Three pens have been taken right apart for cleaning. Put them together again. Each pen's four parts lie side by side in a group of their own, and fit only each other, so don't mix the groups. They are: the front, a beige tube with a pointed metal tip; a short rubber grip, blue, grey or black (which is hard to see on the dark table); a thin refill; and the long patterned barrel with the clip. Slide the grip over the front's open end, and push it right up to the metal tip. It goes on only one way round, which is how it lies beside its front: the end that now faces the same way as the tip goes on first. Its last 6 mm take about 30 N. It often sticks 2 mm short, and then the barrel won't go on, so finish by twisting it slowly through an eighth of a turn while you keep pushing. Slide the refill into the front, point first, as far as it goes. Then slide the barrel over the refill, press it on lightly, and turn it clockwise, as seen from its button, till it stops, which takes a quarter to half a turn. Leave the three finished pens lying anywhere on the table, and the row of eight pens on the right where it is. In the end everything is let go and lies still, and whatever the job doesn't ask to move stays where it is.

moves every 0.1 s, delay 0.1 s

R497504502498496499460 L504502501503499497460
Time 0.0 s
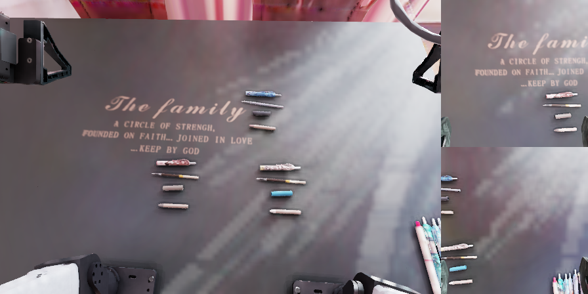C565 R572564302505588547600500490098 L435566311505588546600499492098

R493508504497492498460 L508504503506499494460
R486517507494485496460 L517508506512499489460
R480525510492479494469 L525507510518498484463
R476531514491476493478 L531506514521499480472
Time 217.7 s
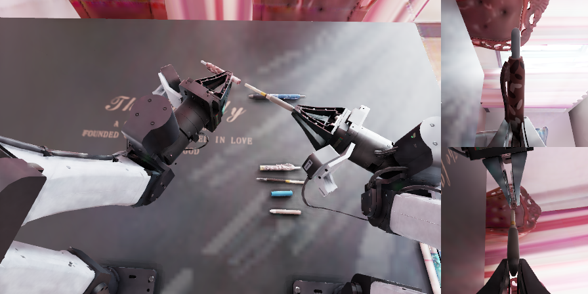C565 R531596311419501558508401513009 L503596332559501581500400501009

L500503500
L500503500
L503502499
L506501498
L508501498500499500492
L507501498
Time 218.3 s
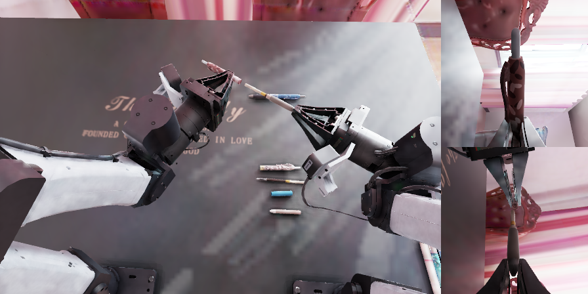C565 R531596311419501558508401513009 L503596332559501580500400501009

L503502499
L501503501
L500503501
L501503501
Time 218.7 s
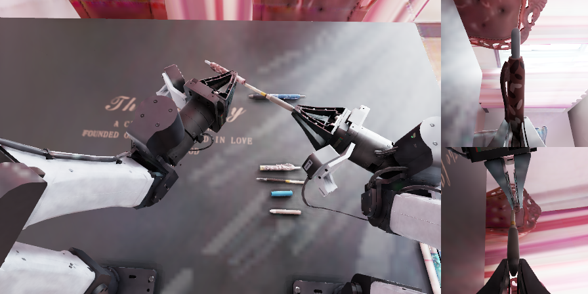C565 R531596311419501558508401513009 L505595332559500581500400500009

L501503500
L501503500
L501504500
L500503500
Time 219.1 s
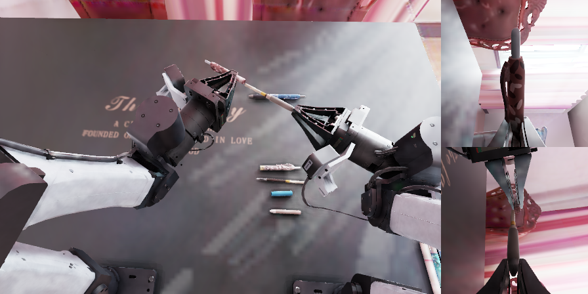C565 R531596311419501558508401513009 L505595332558500581500400500009

L500503500
L500503500
L500503500
hold
hold
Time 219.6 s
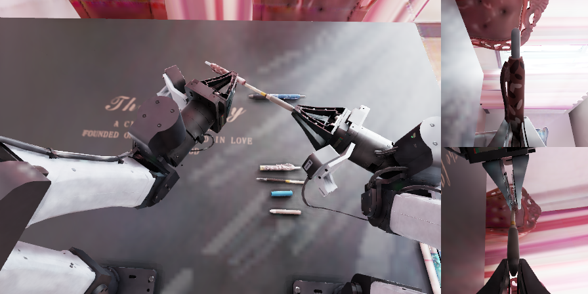C565 R531596311419501558508401513009 L505596332558501581500400501009

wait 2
L500500500
L500502500
L500502499
L500502499
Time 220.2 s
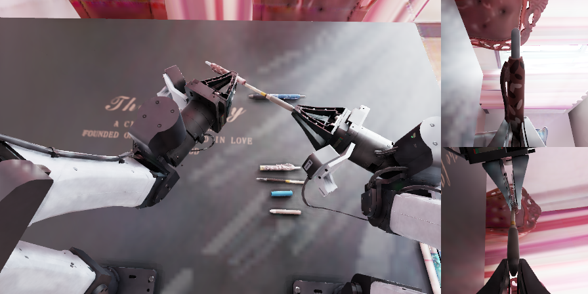C565 R531596311419501558508401513009 L505596332558501581500400501009

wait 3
L500502499
hold
L500502499
L499502500
L499502500
L499502500
L499502500
L499502500
L500503499
L501503498
L501503499
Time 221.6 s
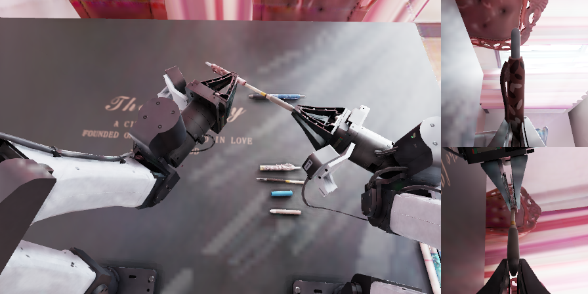C565 R531596311419501558508401513009 L505597332559501581500400501009

hold
hold
hold
L500498499
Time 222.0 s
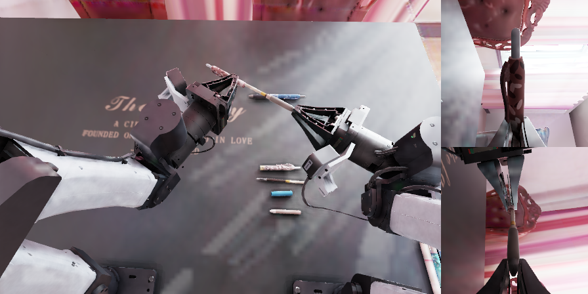C565 R531596311419501558508401513009 L505597332558501581501400501009

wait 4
L500497500
L500496500
L500496500
L500496500
L500497500
L500497500
L500497500
L500497500
L500498500
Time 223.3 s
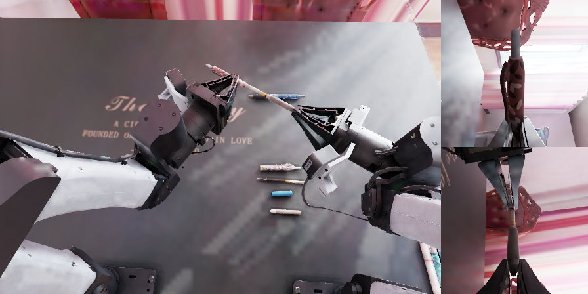C565 R531596311419501558508401513009 L505597331558501581500400501009

hold
hold
hold
hold
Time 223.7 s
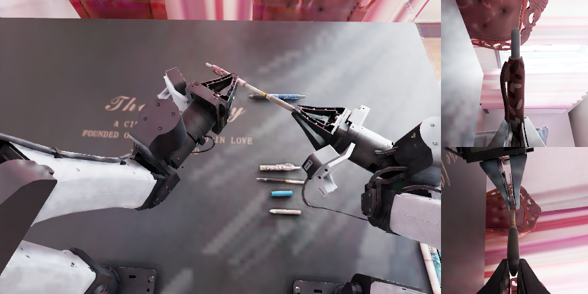C565 R531596311419501558508401513009 L505597331558500581500400500009

hold
hold
hold
L501500501
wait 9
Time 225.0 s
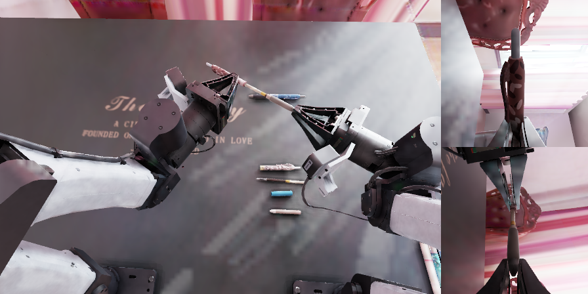C565 R531596311419501558508401513009 L505597331559501581500400501009

L501502500
L501502500
L501501501
hold
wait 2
